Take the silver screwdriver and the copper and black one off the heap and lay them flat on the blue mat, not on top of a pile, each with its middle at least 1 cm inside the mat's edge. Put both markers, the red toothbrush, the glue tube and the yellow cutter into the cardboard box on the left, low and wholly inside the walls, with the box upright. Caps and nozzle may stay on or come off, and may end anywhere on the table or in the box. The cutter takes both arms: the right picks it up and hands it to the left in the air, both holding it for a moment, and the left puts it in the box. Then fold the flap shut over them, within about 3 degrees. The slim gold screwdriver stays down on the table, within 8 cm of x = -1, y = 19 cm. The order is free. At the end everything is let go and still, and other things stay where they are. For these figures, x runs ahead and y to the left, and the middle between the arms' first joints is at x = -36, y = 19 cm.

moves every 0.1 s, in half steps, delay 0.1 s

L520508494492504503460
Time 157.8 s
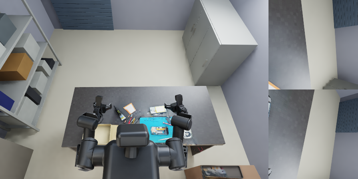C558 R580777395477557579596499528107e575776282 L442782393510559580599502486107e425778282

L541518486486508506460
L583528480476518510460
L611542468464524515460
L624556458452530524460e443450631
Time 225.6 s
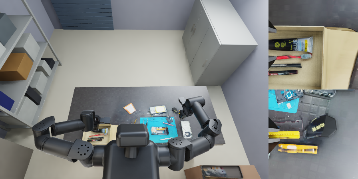C558 R614820375499600500597501522012e618730310 L428808346500600500501500400043e373715303

R499486501
R499494501
hold
hold
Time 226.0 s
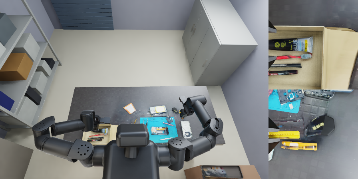C558 R614817375500600500597500523012e619727310 L428808346500600500501500400043e373715303

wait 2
R483492498500500503490
R465486494500502506490
R429472487499504513490 L511498503497492497491
R401462482498504520490 L523494505493484493491
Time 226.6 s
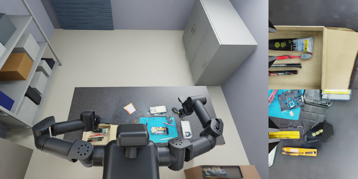C558 R608815374497600499598503521012e619728310 L429808346500600500503500400042e374715304

R384462483498504523490e504496496 L543488516488472486494
R384468480498506523490e507490496 L557482521486460483500
R389476477498506520490 L567478528484456482500
R384480477498504520490 L568478527483456481500
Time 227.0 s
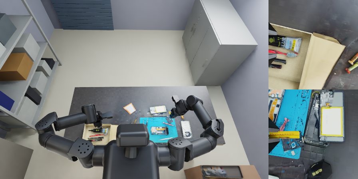C558 R584807370480598499597520517012e619728308 L438805348512599491526488404035e377717310

R379488473496504521490 L567480525483454481500
R378490474496504521490 L568480524483454481500
R376492473496504521490 L568482524481454479500
R374490473498504523490 L567482525481452479500
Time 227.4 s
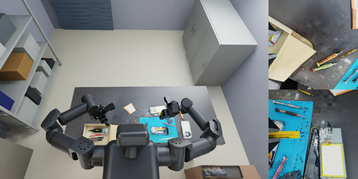C558 R559803366465594498593535512012e619730307 L452800352530594484553470420035e382723317

R373490470496504524490 L566482524480452481500e512506514
R372490472496504524490 L566482521480454481500e507500510
R374490473496506521490 L561486523481454482500
R372488472495506523490 L563486521480454481500
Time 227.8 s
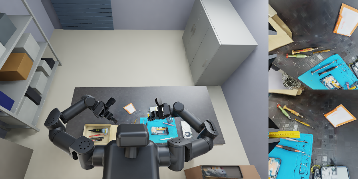C558 R533800361450586499586550507012e616737308 L467795356549586485570451448035e385726319

R372488469496504524490 L563488516478454482500
R371488470496504524490 L564488514478454482500
R382488473498504523490 L560488510481458482500
R393488475498504520490e452558495 L553490509483462483500
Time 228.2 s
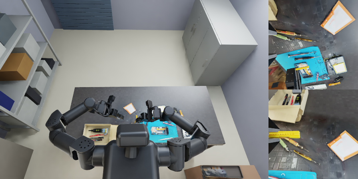C558 R507797357436577500577564502012e609746309 L480791361565576493574435481035e385729317

R426492482497502514490e462546494 L537494505487474490500
R450494488497502511490 L524498501491484495500
R479498499 L513498501496492496500
R491500497 L504502498
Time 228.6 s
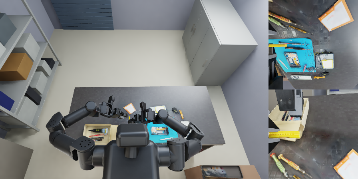C558 R494796354429571500571571500012e602753308 L487789363571571500571429499035e384731316

hold
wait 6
L517516497
L534532496
L538540492
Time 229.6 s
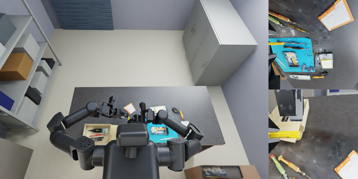C558 R493796353429570500570571500012e602754308 L490791363571570500570429500035e386733316

L534538494
L518524495499500501465
L507510496499500501465
L500504500501500501479
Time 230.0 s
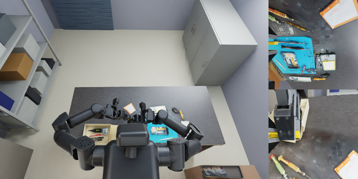C558 R493796354429570500570571500012e602754308 L495797362571571500571429500014e389737318

L503500497500500500495
L503500497500500500495
L503500497500502500495
hold
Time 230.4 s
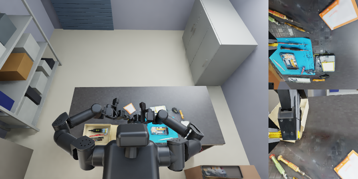C558 R494796354429571500571571500012e602754308 L495797362570571500571430500006e389737318

hold
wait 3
R500498500500498500525
R500498500500498500525
R501498501501500499519
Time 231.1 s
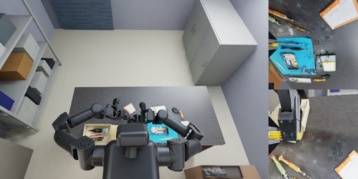C558 R493795353429570499570571500024e602754308 L495797362571571499571429500006e389737318

R504502504501502499505
R504504504 L479502488500498508495
R506506506 L461506477500498517495
R506504506 L425514453501500531495
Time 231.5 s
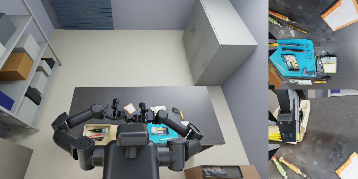C558 R493795353429570499570571500035e602754308 L493798360568574500574432500006e388736317

R506504506 L400518434501500542495
R506504506 L388518426500498547495
R506504506 L391516423500500547495
R506504506 L391518420500500547495
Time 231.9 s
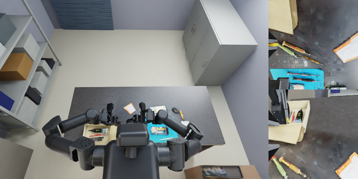C558 R493795353429570499570571500035e602754308 L472802348541591500591459499006e379729308

R504504504 L391518420500500547495
R503502503 L397532423498500545495
L401548427498498542495
L440580450498498526495
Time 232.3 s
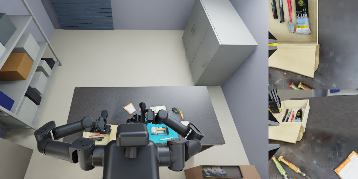C558 R493795353429570500570571500035e602754308 L450807333508600502600492499006e374725299

L477606472496500510495
L494590486e517548502
L496564490e513538495
L497542497
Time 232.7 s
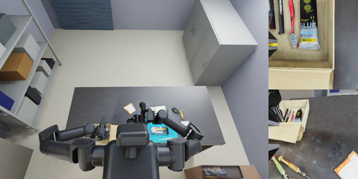C558 R493795353429570500570571500035e602754308 L445824328500600501600500499006e376730298

L497532497
L499518499
L498508496
hold
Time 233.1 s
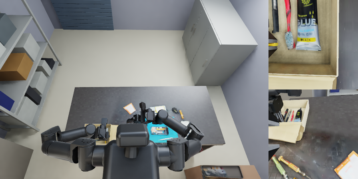C558 R493795353429570500570571500035e602754308 L445829328500600500600500499006e377733298

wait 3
L499500501500498500514
L499498501500500500512
L500498500500500500509
hold
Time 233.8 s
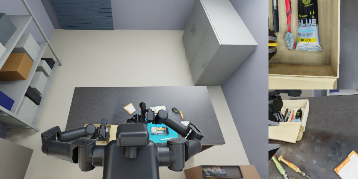C558 R493795353429570500570571500035e602754308 L444829328500600500600500500016e377733297

R494516489500500503464 L500478500
R490530479500500506464 L500460500
R476562452497500514477 L496420507
R463586434498498520500 L494388506
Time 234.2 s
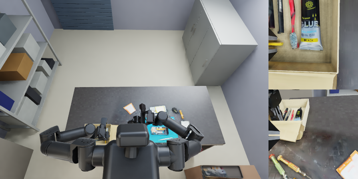C558 R492800351427568502568573501002e602756306 L445824327500600499600500500016e375730296

R463594423495498517500 L461394526511500500540
R466582429495498517500 L426412540517502500540
R476556450496500513500 L396432547518500501531
R485538466497500509500 L391444553520498502512
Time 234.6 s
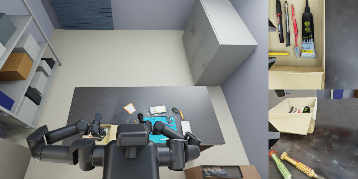C558 R486817339419558500558581501000e599761297 L435805331501600505600499499052e370716288

R490514485 L384450552518498504500
R494504492 L384448552520498502500
R496498499 L391452548520498502500
R497498497 L400456543517498502500
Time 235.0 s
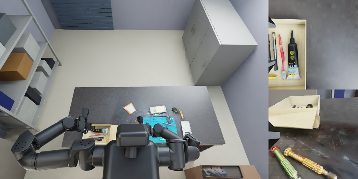C558 R485820337417556500556583500000e598763295 L413795341502598519600499499059e368701276

R497498497 L430468530511498503500e505464477
R497496497 L455478521509498503500e504474487
R497496497 L480492506
R497498497 L490496502
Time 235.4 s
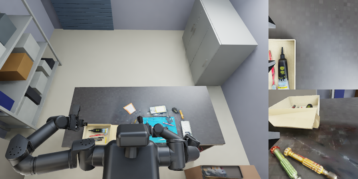C558 R485820337417556500556583500000e598763295 L401790347501597526600499499059e369695270

R497498497
R497498497
R497498497
R497498497
R497498497
hold
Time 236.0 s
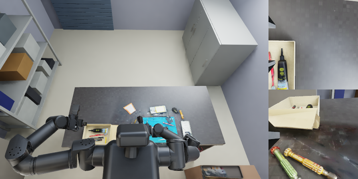C558 R484820336417556500556583500000e598763295 L400789347500596526600500500059e369694270

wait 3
R482510499
R465524499
R456530500
R459530502
R465524502
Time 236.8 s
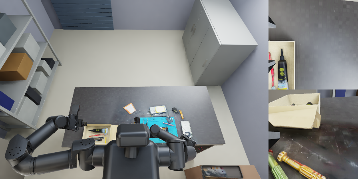C558 R477825336417556500556583501000e592766296 L400789347500596526600500500059e369694270

R472520503
R486500503
R497480503
R502454504
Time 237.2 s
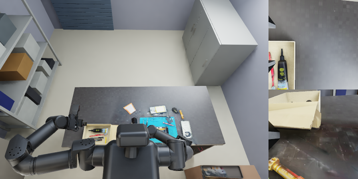C558 R473826336417556500556583500000e588768297 L400789347500596526600500500059e369694270

R503438506
R490428504
R482428505e493504496
R466432504501500496500e476512502
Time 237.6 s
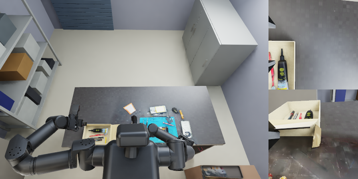C558 R472814336417556500556583500000e589768297 L400789347500596526600500500059e369694270

R456438502500500492500
R443446501500500489500
R436458503501500487500
R426476499501498487500
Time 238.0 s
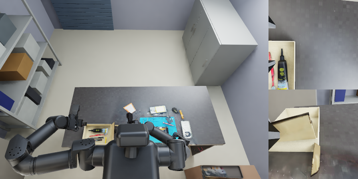C558 R463804336423563500563577500000e581770300 L400789347500596526600500500059e369694270

R425492500501500484500
R431512500501500487500
R432524499500498494500
R449542501
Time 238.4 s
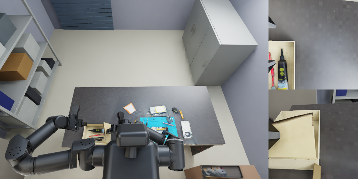C558 R448803336428570500570572500000e566773304 L400789347500596526600500500059e369694270

R459548502
R479540502
R489526500
R494520503e500492520
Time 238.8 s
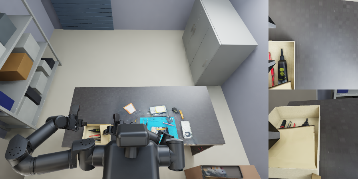C558 R440811336429570500570571500000e559773306 L400789347500596526600500500059e369694270

R496518502e503490523
R502512504
R504508501
R504508501
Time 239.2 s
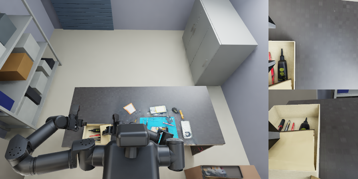C558 R439813336428570500570572501000e559772308 L400789347500596526600500500059e369694270

R504506501
R504506501
R504508501
R504508501
R504506501
R504506501
R504506501
R504508501
R504506501
R504506501
R510490501
R514472500
R537440505500502494540
R560418510500502492540
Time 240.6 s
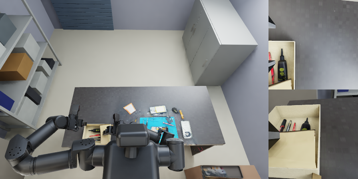C558 R442809336430572499572570500005e562771309 L400789347500596526600500500059e369694270

R584420519501502490540
R598434525503500486540e568476521
R595446525504500484539e566472524
R585450524503502486525
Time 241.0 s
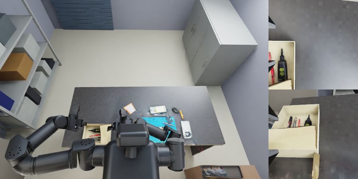C558 R460795338438578499578562500062e572769311 L400789347500596526600500500059e369694270

R558464517501502490510
R537476513
R517488505e517484514
R507496504e510488513
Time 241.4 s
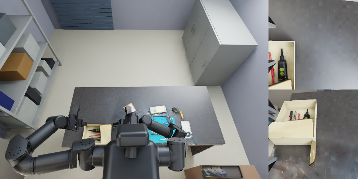C558 R470789341442582500582558499079e580765313 L400789347500596526600500500059e369694270

hold
hold
hold
hold
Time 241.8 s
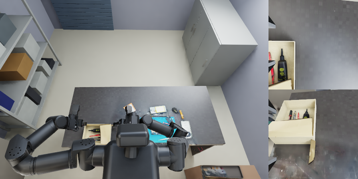C558 R471789341443582500582557500079e581764314 L400789347500596526600500500059e369694270

hold
hold
hold
hold
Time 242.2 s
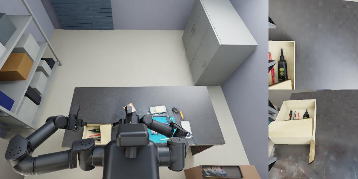C558 R471789341443582500582557500079e581764314 L400789347500596526600500500059e369694270

hold
hold
hold
hold
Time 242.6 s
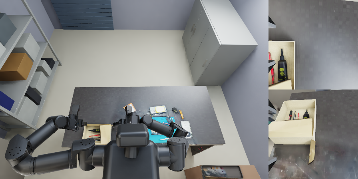C558 R471789341442582500582558500079e581764314 L400789347500596526600500500059e369694270

hold
hold
hold
